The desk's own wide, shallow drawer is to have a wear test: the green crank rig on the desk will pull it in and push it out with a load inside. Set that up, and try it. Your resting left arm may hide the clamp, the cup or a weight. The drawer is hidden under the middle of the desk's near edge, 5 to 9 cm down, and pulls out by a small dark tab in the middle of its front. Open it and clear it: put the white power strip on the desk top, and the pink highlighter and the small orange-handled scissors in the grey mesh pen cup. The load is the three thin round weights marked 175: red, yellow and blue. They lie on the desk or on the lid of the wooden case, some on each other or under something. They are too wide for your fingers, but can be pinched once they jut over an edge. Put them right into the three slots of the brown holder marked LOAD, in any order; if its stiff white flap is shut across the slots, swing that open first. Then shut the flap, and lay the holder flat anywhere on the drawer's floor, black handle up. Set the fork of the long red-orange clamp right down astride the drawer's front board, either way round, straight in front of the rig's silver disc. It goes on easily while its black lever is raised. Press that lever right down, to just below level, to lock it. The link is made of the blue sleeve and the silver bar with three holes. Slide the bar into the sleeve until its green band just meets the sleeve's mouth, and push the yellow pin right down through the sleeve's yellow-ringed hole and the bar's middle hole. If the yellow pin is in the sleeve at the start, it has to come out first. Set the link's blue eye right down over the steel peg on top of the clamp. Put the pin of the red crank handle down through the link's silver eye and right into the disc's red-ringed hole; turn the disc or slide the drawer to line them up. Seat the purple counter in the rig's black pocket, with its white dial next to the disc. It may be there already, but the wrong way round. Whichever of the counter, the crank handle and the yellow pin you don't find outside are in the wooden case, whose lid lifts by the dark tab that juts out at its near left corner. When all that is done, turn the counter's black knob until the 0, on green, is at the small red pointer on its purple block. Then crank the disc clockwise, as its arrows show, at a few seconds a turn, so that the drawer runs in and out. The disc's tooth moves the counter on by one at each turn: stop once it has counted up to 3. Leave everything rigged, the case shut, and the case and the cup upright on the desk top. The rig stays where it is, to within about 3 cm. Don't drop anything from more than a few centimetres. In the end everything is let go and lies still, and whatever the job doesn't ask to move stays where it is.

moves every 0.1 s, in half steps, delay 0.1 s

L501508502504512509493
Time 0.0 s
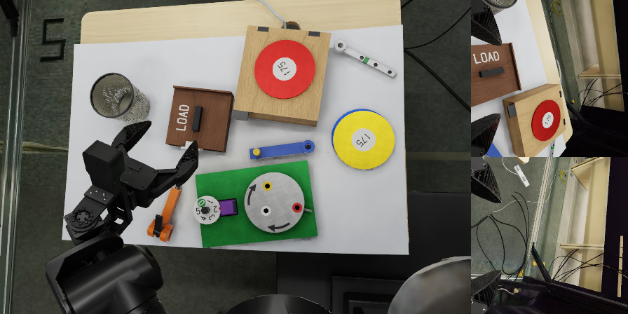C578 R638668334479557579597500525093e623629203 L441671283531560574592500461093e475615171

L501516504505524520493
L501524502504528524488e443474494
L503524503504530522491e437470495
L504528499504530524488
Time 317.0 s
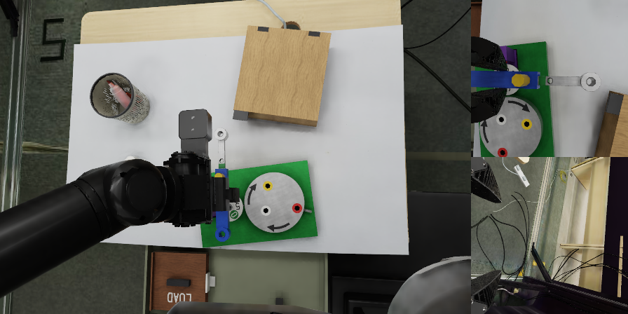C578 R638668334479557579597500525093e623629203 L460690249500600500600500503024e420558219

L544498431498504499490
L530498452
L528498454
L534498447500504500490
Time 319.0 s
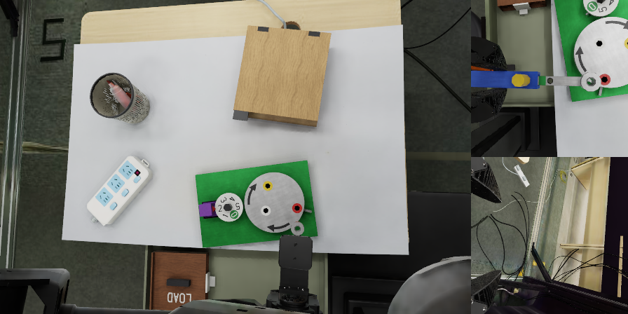C578 R638668334479557579597500525093e623629203 L496690202499600499600501494024e424581212

L559500452499502498490
L541500466
L535498472
L531500478500502500490
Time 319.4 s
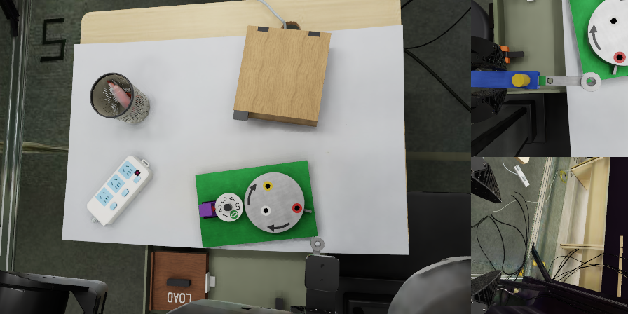C578 R638668334479557579597500525093e623629203 L505690196500600499600500493024e428590210

L532500474
L524500480
L519498485
L516500488
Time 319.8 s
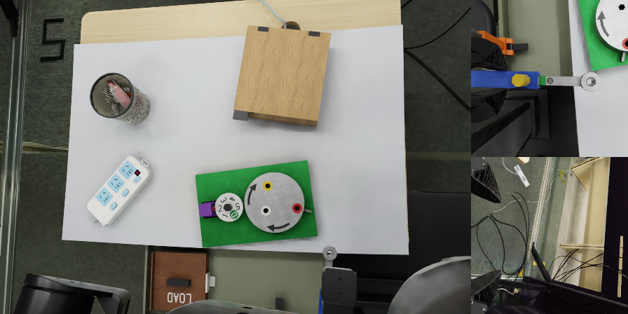C578 R638668334479557579597500525093e623629203 L511690191500600499600500492024e431596208

L513500491
L510500493
L510500493
L508500492
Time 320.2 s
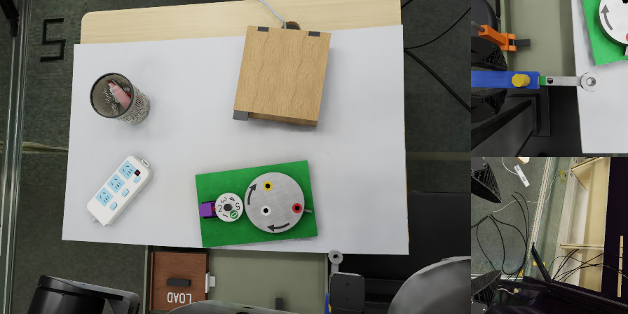C578 R638668334479557579597500525093e623629203 L513690190500600499600500492024e433598207

L508498492500502500490
L508500494
L505500495
hold
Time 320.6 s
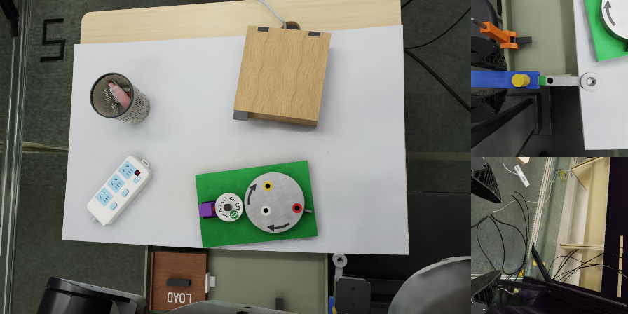C578 R638668334479557579597500525093e623629203 L514690189500600499600500491024e433599206

hold
hold
L470500504
L440500506
L424500510
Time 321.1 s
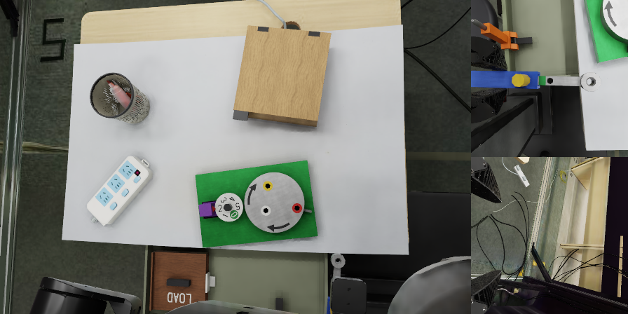C578 R638668334479557579597500525093e623629203 L509690189501600498600499491024e431594207

L431500510499502502490
L439500510
L445500510
L457500506
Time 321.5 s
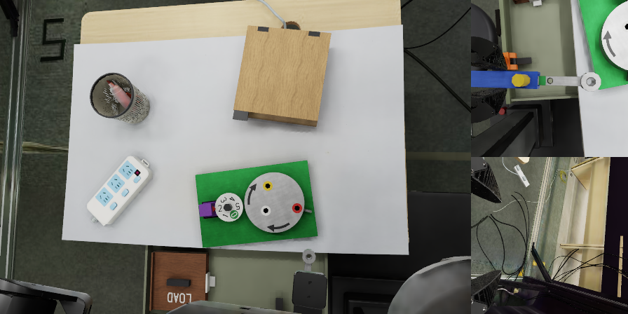C578 R638668334479557579597500525093e623629203 L497691190500600498599499490024e425583209

L472500504
L478502504
L480504505
L477506506
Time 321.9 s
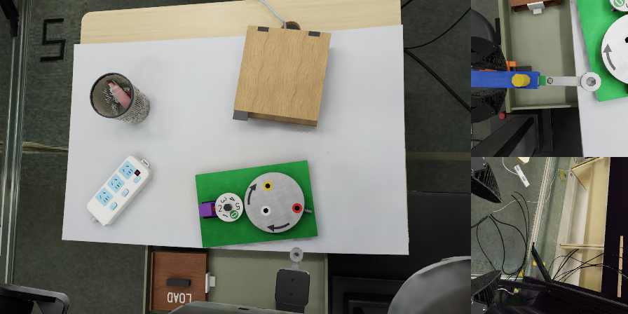C578 R638668334479557579597500525093e623629203 L492691191501600498599499490024e423578210

L480506505
L484504504
L486504504
L486504504
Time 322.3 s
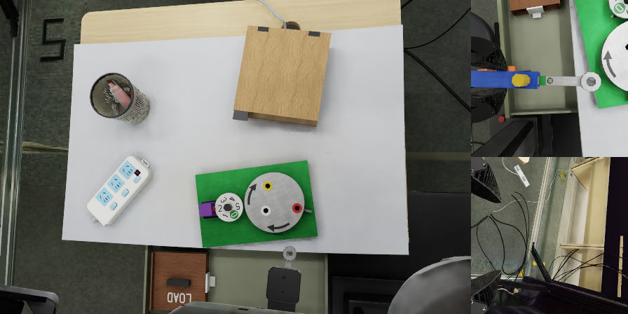C578 R638668334479557579597500525093e623629203 L490692191500600498599499490024e422576211

L484504504
L486504504
L491502504
L495500503
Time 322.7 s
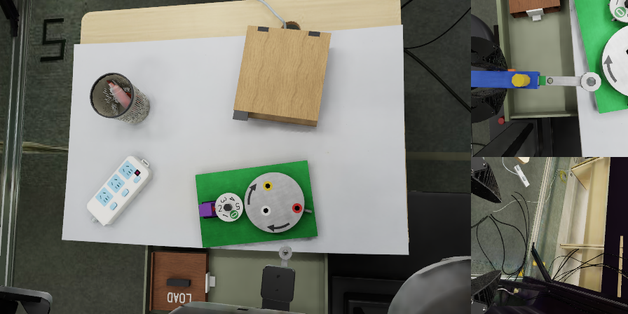C578 R638668334479557579597500525093e623629203 L488692191500600498599500490024e422575211

hold
hold
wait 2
L499508502
L499516502502502501490
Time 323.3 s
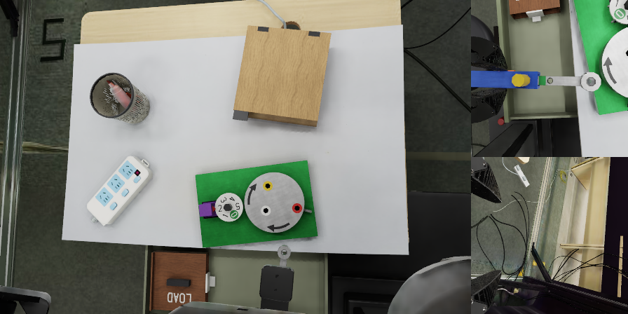C578 R638668334479557579597500525093e623629203 L487693191500600498599500490024e422575211

L501522502
L503522503
L499516502
L499514502
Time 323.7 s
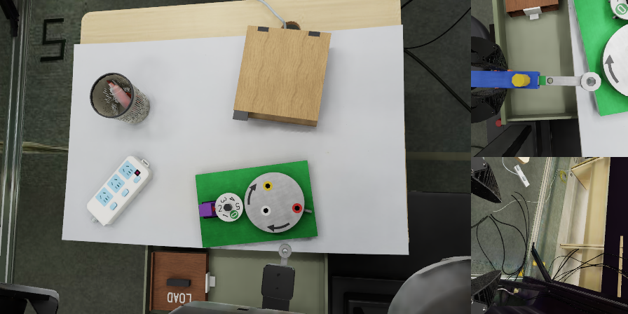C578 R638668334479557579597500525093e623629203 L487696192500600499599500489024e423578211

L500512500
L500512500
L500512500
L500514500
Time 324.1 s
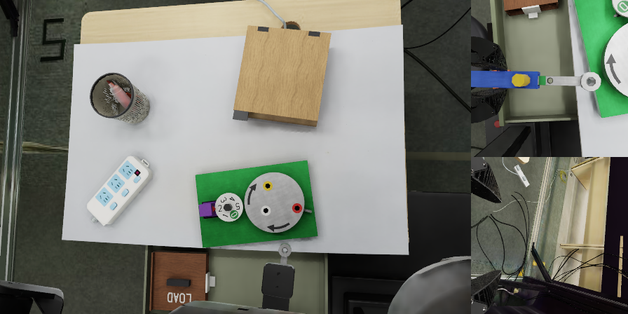C578 R638668334479557579597500525093e623629203 L487698192500600499599500489024e423579211

L500512500
L500506500
hold
hold
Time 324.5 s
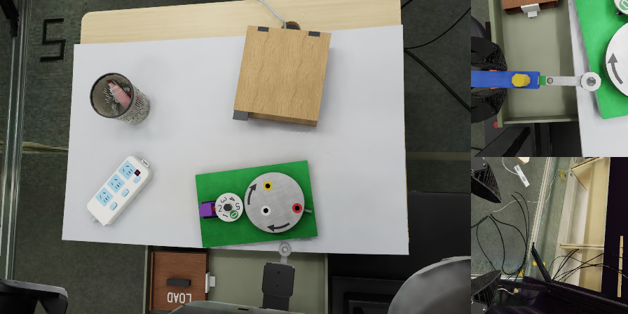C578 R638668334479557579597500525093e623629203 L487700192500600499599500489024e424580211

hold
L500500523
L502500544
L502500561
L502500567
L501498569504498499490
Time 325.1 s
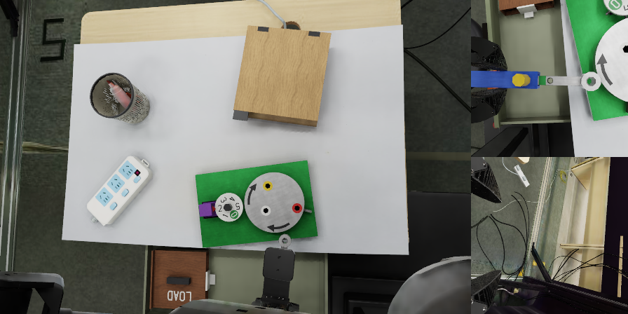C578 R638668334479557579597500525093e623629203 L487700198500600496599500489024e423579213

L502498567506498500490
L502498552506498500490
L501500540
L502500538
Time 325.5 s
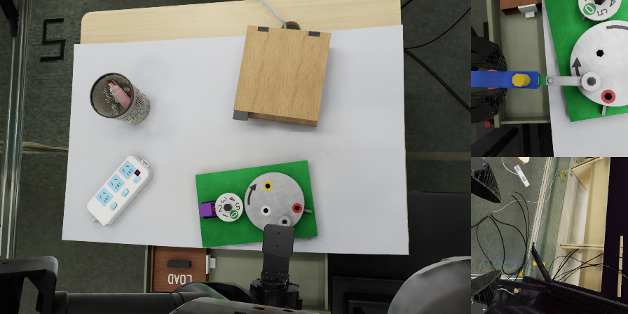C578 R638668334479557579597500525093e623629203 L487700207500600497600500490024e423578215

L500498535
L501498532
L501498525
L502498521
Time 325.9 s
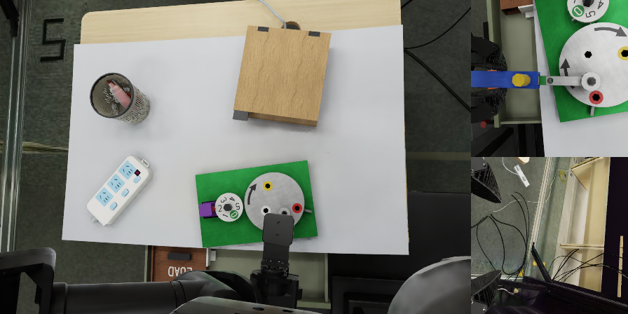C578 R638668334479557579597500525093e623629203 L487700210500600498600500490024e423578216

L502498521
L501498525
L501498525
L502498523
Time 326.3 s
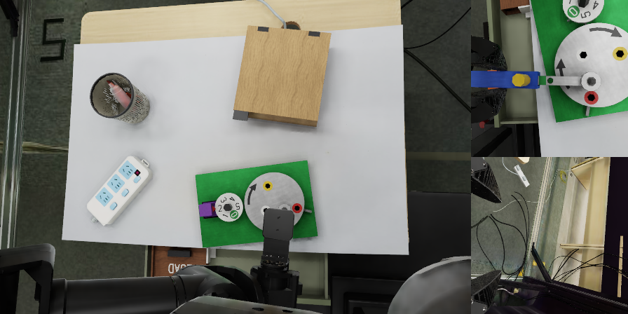C578 R638668334479557579597500525093e623629203 L487700212500600498600500490024e423578217

L501500517
L501500513
L501498513
L501498513
L501500513
L501500511
L501498511
L501498511
L501500511
L501500511
L501498511
L501498511
L501500511
L506500516502508499490
L511498520502514499490
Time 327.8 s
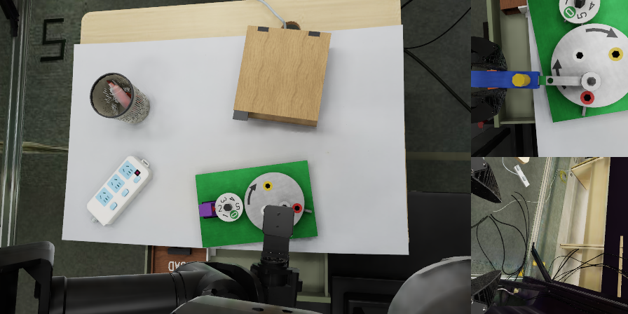C578 R638668334479557579597500525093e623629203 L488700213500600497599500488024e423579217

L514498523504516499490
L514500525504518501490
L511500522504510501490
L505500520
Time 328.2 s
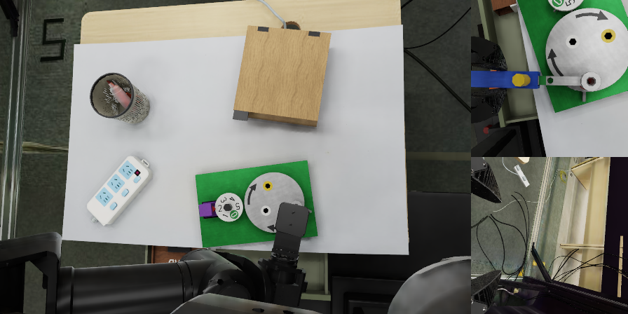C578 R638668334479557579597500525093e623629203 L490700214499600497597500477024e424580218

L504502509
L503504503
L502504499
L501506496
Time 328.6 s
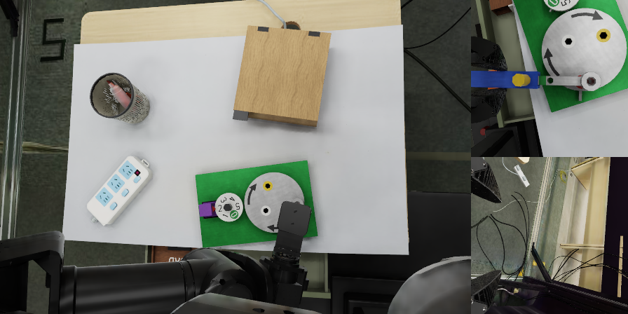C578 R638668334479557579597500525093e623629203 L490700215499600499597500478024e424581218

L501510498
L502512501
L501508502
hold
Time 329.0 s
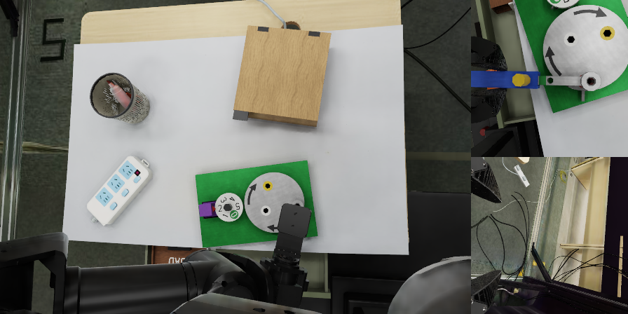C578 R638668334479557579597500525093e623629203 L490702214499600499597500478024e425582218

hold
L501500502501500498517
L501500502501500498517
L499500502500500500514
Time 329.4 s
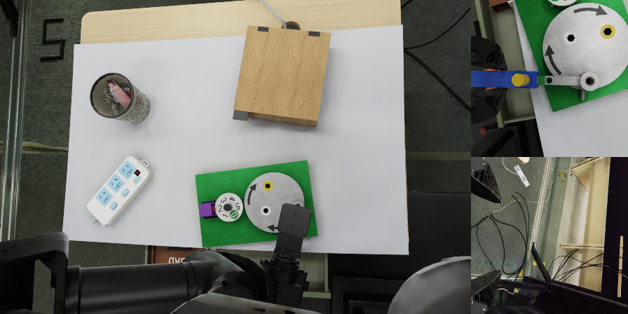C578 R638668334479557579597500525093e623629203 L490702214500600499597499478034e425582218

L497500503500500500506
hold
hold
hold
